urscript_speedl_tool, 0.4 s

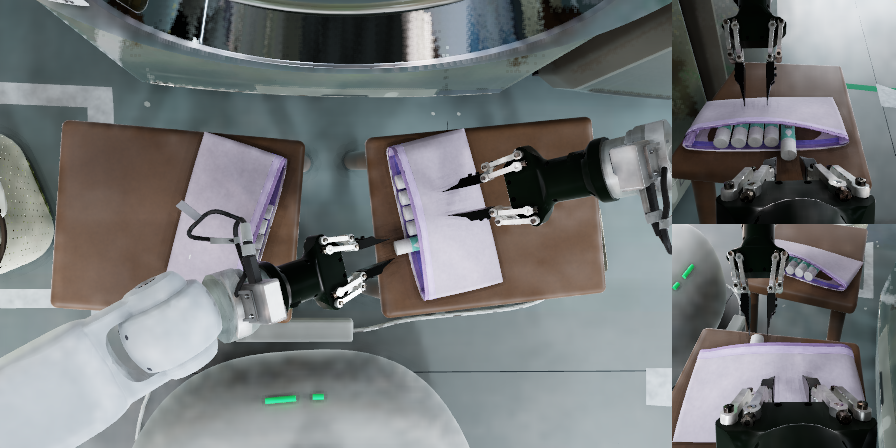R 194 668 8, -68 71 -18, -25 0 97, 30. L 109 690 -57, 81 55 20, 24 0 -97, 25. Camera 956, 6 100 -3, 100 -6 0

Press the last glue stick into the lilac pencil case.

speedl(in_tool([0.000, 0.000, 0.000, 0.00, 0.00, 0.00]), a=5) # right
rq_move(176) # right
speedl(in_tool([0.015, 0.004, 0.026, 0.00, -0.01, 0.00]), a=5) # left
rq_move(239) # left
